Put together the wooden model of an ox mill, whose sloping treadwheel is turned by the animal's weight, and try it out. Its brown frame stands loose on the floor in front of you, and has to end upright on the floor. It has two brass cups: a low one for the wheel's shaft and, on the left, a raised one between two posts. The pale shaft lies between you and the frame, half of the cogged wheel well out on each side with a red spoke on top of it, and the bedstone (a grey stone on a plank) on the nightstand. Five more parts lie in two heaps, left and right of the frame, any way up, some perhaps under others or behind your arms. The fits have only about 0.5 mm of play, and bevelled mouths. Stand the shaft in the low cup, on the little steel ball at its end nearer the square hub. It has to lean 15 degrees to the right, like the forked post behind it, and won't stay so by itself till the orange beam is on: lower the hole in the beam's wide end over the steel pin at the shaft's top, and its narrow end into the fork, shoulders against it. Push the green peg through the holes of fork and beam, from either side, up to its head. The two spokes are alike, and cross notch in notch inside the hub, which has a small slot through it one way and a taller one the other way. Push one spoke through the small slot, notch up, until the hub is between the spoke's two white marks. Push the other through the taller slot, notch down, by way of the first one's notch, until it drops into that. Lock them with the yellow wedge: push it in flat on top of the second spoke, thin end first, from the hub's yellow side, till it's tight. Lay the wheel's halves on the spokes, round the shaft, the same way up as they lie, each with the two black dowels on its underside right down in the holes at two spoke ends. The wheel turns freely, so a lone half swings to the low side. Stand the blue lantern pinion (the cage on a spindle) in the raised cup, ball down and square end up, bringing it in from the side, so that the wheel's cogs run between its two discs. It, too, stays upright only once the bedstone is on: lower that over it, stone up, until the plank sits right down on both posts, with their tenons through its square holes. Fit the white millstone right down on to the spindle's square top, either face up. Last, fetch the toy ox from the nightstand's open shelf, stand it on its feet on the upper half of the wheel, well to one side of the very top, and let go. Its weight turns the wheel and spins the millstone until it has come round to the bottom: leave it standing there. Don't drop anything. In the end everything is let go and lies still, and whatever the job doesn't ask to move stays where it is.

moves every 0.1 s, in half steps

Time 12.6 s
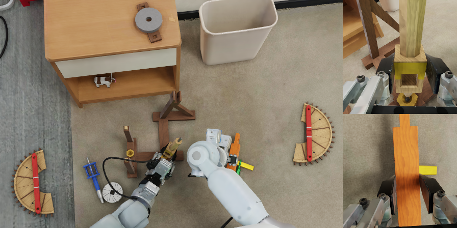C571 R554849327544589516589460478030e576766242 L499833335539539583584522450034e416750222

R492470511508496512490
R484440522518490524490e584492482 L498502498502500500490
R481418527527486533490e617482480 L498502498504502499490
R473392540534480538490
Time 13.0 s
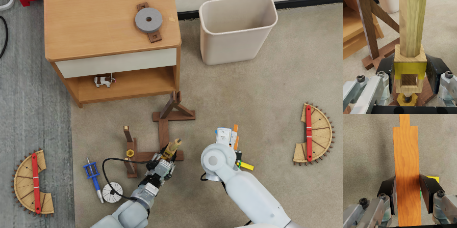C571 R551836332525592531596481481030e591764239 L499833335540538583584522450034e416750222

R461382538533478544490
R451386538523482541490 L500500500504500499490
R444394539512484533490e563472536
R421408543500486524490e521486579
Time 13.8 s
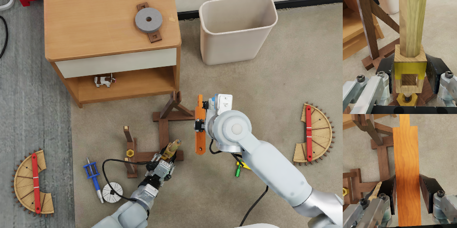C571 R519800347480593531598520501030e600756264 L499833335540536584584522450034e417751222

R418452548490490508490
R434484531491494506490
R444504520493494505490e484474558
R470520509e510472544
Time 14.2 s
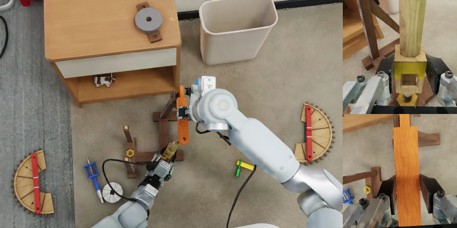C571 R507797351474593524597526504030e594752277 L499833335540536584584522450034e417751222

R489522506
R496516501
R496506501e505492509
R496502501e507492507
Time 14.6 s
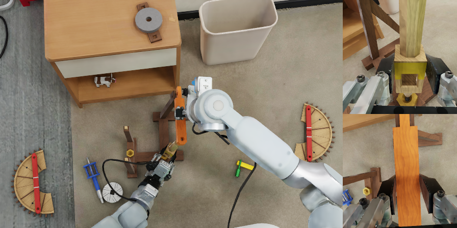C571 R505799352475594524597525505030e595750280 L499833335540536584584522450034e417751222

hold
hold
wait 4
R500502502
R499506504504500501490
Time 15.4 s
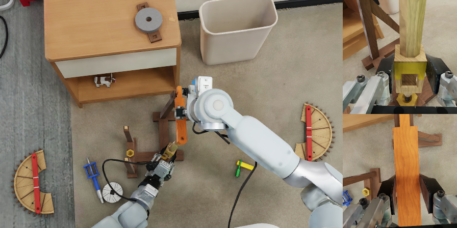C571 R505800353475593525597525505030e596749281 L499833335540536584584522450034e417751222

R498510502e525478517
R499514496e532470526
R502508500
R500510500
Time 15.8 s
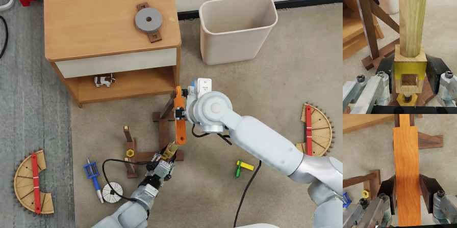C571 R505801353475593526597525505030e600745284 L499833335540536584584522450034e417751222

R498512498e519474522
R498512498e523466529
R500506500
hold
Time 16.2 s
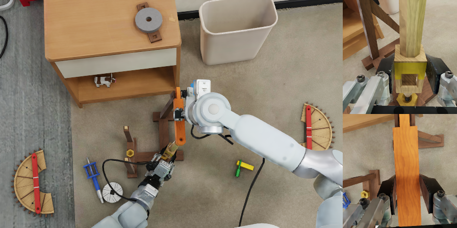C571 R504803353475593526597525505030e602741288 L499833335540536584584522450034e417751222

hold
hold
L500500500502500500514
L500500500502500500506
hold
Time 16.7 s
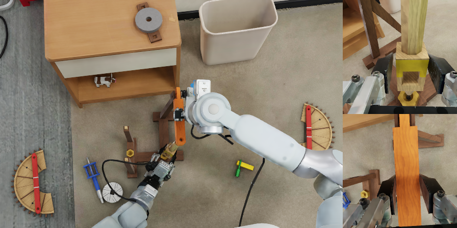C571 R504803353475593526597525505030e602741288 L498834335540536584584523450040e417751222

L506494501
L506494501
L504496501
R502500498
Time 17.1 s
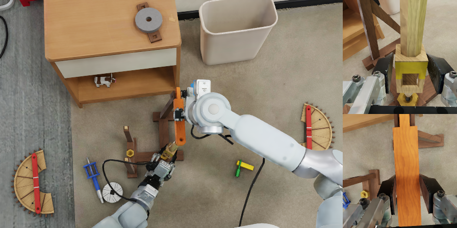C571 R505803353475593526597525505030e603741288 L499834335540536584584523450040e417751222

R502498498500502502490
R500502498e518476515
R497506495e517472521
R500506500
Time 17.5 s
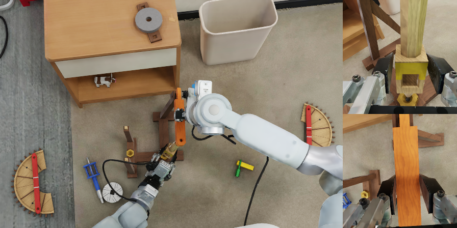C571 R505804353474593526597526504030e605738290 L499834335540536584584523450040e417751222

R496508499
R498510502
R496514501e503484515
R498512500e507478518
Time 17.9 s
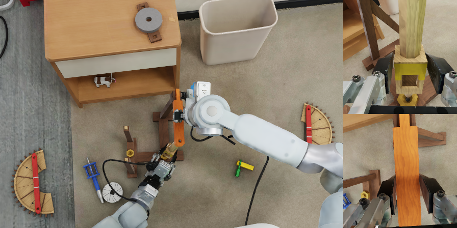C571 R504806352474593526596526504030e605736291 L499834335540536584584523450040e417751222

R500510502
R499512504
R500510502
R500506500
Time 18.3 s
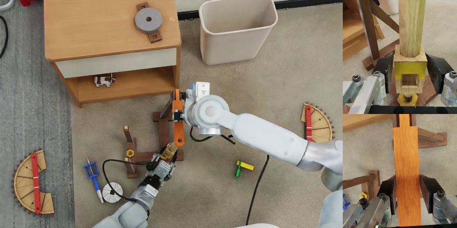C571 R503807353474593526596526504030e605735293 L499834335540536584584523450040e417751222

R500506500e500488510
R498508500e502486513
R500506500498498500490
R500506500
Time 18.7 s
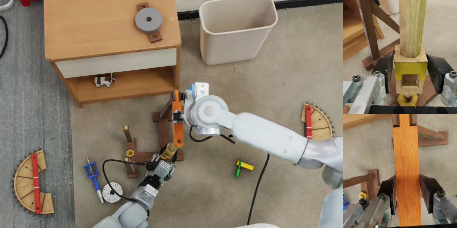C571 R503809353474593525596526505030e605734294 L499834335540536584584523450040e417751222

R500506502
hold
hold
hold
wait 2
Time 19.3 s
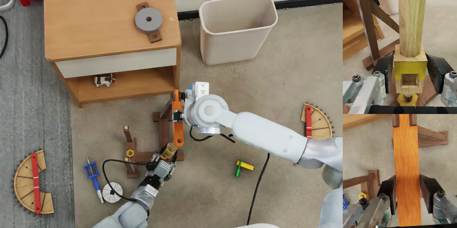C571 R503809353473593525596526505030e605733294 L499834335540536584584523450040e417751222

R500502500500500498514 L500500500500500500461
R500504500498500498514 L500500500500500500461
R500504500498500500512 L500500500500500500467
L500500500500500500467
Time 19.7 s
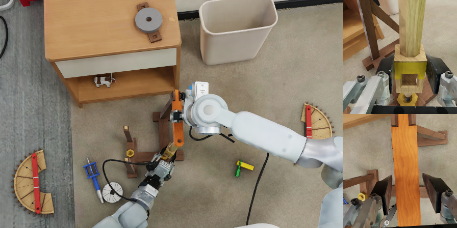C571 R503809353474593524597526504042e605734294 L499834335540536584584523450034e417751222

L500500500500500500467
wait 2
R502494498
R503490496
R507474493
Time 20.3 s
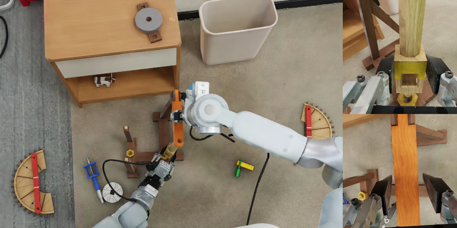C571 R503809353474594524597526504042e605733294 L499834335540536584584523450034e417751222

R510462492
R516448489
R522442481
R537464472496500497500e538468503
